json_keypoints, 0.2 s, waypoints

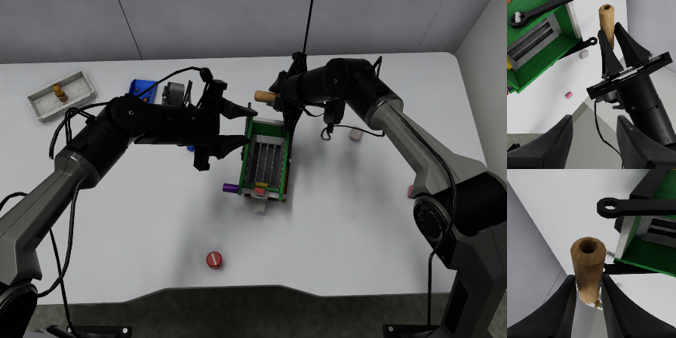R 464 -40 164, 40 44 -81, -92 17 -36, 22. L 348 20 256, 33 -76 -56, 66 -24 71, 42. Camera 9 2 853, 40 0 -92, -1 -100 -1
{"right": {"points": [416.6, -92.1, 260.9, 483.6, -43.2, 171.7, 445.2, -35.9, 156.7]}, "left": {"points": [309.0, 110.8, 323.5, 368.6, 12.0, 278.2, 328.0, 27.0, 234.2]}}

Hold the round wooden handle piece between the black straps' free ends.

{"right": {"points": [414.6, -88.4, 258.6, 471.0, -36.4, 165.7, 452.6, -32.9, 158.7]}, "left": {"points": [309.1, 110.9, 323.4, 368.4, 12.1, 278.0, 328.1, 26.9, 234.3]}}
